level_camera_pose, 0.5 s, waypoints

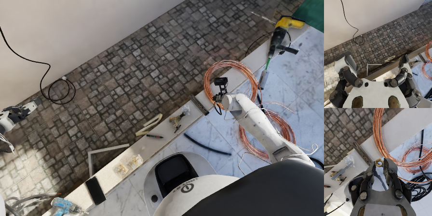R 346 941 348, -3 89 46, 100 0 8, 21. L -443 461 151, -16 59 79, 98 -1 20, 120. Camera 1099, 0 96 28, 100 0 0
R586735337497589546600500508021 L389615288484559579598499520120

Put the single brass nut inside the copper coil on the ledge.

R600744349498589546600500506000
